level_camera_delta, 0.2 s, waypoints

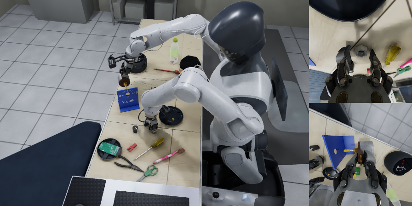R -180 935 1026, -39 92 -4, -24 -6 97, 15. L -9 1106 749, 0 100 1, 53 1 -85, 52. Camera 1122, 1 76 65, 100 -1 0

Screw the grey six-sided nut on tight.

R500500500499501501485 L500501499500500500458
